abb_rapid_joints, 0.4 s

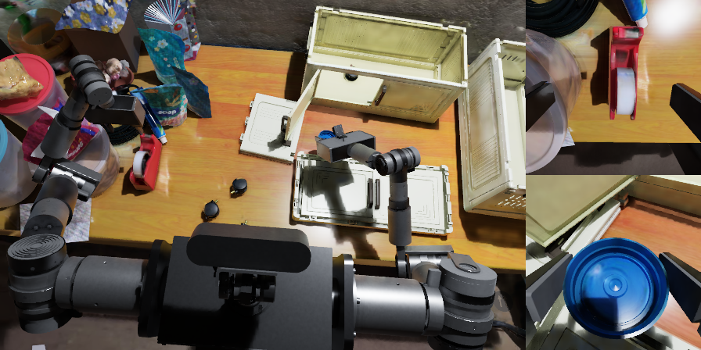R joints 121 -78 -100 -101 32 86 -1, 528 -201 117, 59 37 -72, 40 -91 -14, 60. L joints -131 -69 120 -114 -51 133 -52, 457 408 208, -1 -1 -100, -1 -100 1, 80. Camera -45 -16 1236, 35 1 -93, 7 -100 2
T_ROB_R: MoveAbsJ [121.3,-78.0,-100.1,-101.4,31.7,86.2,-1.4], vmax, fine, tool0;
T_ROB_R: g_MoveTo 59.9;
T_ROB_L: MoveAbsJ [-130.9,-69.4,120.0,-114.0,-50.9,133.0,-52.1], vmax, fine, tool0;
T_ROB_L: g_MoveTo 80.0;

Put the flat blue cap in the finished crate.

T_ROB_R: MoveAbsJ [127.0,-80.5,-98.6,-85.2,30.2,74.8,-5.7], vmax, fine, tool0;
T_ROB_R: g_MoveTo 53.9;
